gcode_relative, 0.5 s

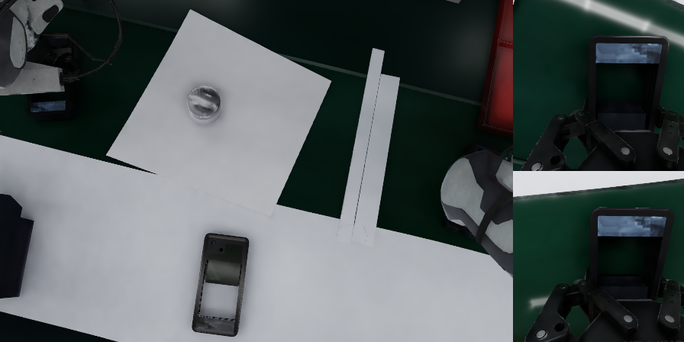R 589 -364 1, 0 0 -100, 12 99 0, 78. L 613 449 5, -3 -1 -100, -31 95 0, 78. Camera 346 -15 898, 20 5 -98, 24 -97 0

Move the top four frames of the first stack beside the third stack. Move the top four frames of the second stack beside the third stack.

T1 G91 G1 X0.4 Y-0.5 Z0.2 A0.0 B0.0 C0.0 S37.5
T2 G91 G1 X0.3 Y0.2 Z0.2 A0.0 B0.0 C0.0 S37.9
